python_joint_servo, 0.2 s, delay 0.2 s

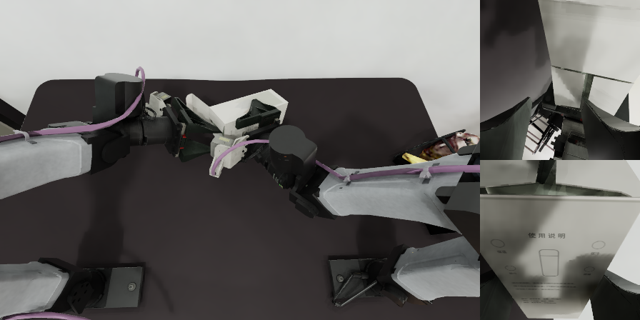R joints 47 101 34 53 15 -72, 359 -43 112, 83 50 -23, 32 -9 94, 66. L joints -21 92 43 7 39 -77, 296 53 116, 32 -80 -51, 44 -35 83, 51. Camera 55 4 557, 39 -3 -92, -3 -100 2
right.servo_j([0.814, 1.764, 0.590, 0.933, 0.265, -1.257])
right.gripper.move(0.066)
left.servo_j([-0.366, 1.604, 0.758, 0.130, 0.687, -1.344])
left.gripper.move(0.051)

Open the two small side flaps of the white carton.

right.servo_j([0.818, 1.763, 0.590, 0.935, 0.268, -1.251])
right.gripper.move(0.061)
left.servo_j([-0.353, 1.578, 0.728, 0.124, 0.687, -1.333])
left.gripper.move(0.050)
